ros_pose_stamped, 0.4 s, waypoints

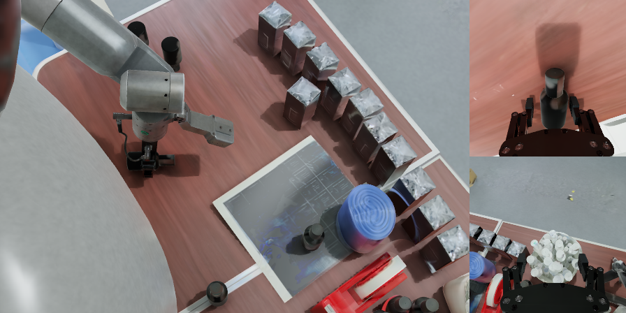R 467 -327 315, 79 23 -57, 27 -96 -2, 69. L 195 225 29, -14 10 -99, -51 -86 -2, 47. Camera 125 -184 974, 20 32 -93, 85 -53 0
right_pose: {position: {x: 0.4669, y: -0.3275, z: 0.3146}, orientation: {x: -0.878, y: -0.117, z: -0.459, w: 0.071}}
right_gripper: {position: 0.0694}
left_pose: {position: {x: 0.1953, y: 0.2254, z: 0.0295}, orientation: {x: -0.961, y: 0.264, z: 0.080, w: 0.030}}
left_gripper: {position: 0.0474}

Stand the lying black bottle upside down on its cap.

left_pose: {position: {x: 0.1853, y: 0.2271, z: 0.0294}, orientation: {x: -0.962, y: 0.266, z: -0.055, w: -0.015}}
left_gripper: {position: 0.0487}
